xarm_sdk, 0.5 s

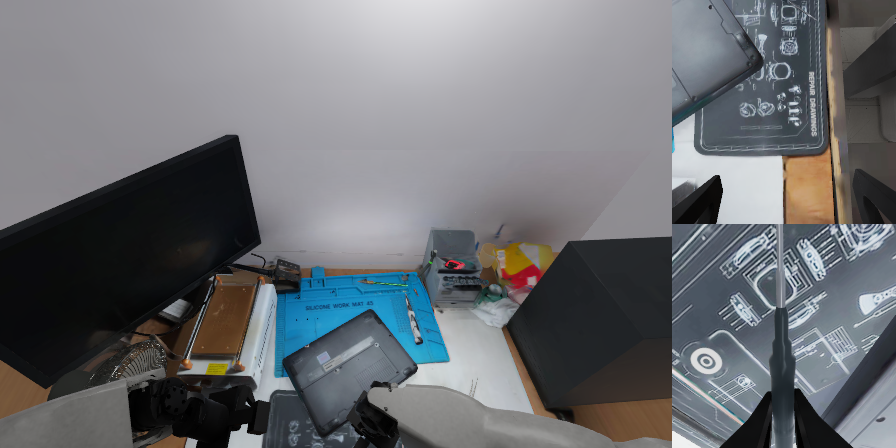R 350 -35 46, 7 -6 -100, 60 80 -1, 14. L 310 207 167, 0 -50 -87, -100 1 0, 81. Base. Camera 157 61 875, 71 -1 -71, 0 -100 2
right.set_servo_cartesian([350.2, -35.2, 46.4, -179.6, 5.0, 143.0])
right.set_gripper_position(131)
left.set_servo_cartesian([309.9, 207.4, 166.7, -179.8, -29.9, -90.6])
left.set_gripper_position(770)
base.move(0.0, 0.0, 0.0)

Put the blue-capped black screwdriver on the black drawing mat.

right.set_servo_cartesian([350.7, -31.3, 27.2, -179.5, 5.1, 142.3])
right.set_gripper_position(287)
left.set_servo_cartesian([310.1, 207.6, 166.6, -179.8, -29.8, -90.6])
left.set_gripper_position(776)
base.move(-0.1, 0.0, 0.0)
